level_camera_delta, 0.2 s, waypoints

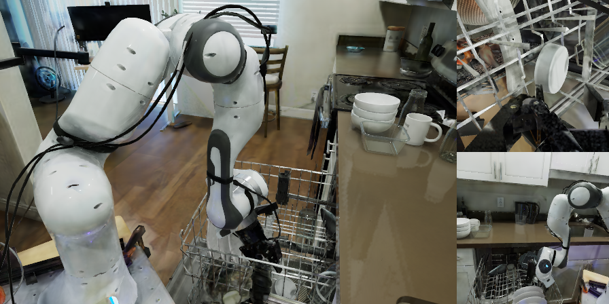R 140 725 595, 50 81 -31, 65 -59 -48, 48. Camera 493, 1 48 88, 100 -1 0

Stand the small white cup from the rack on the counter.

R518544494503500498499
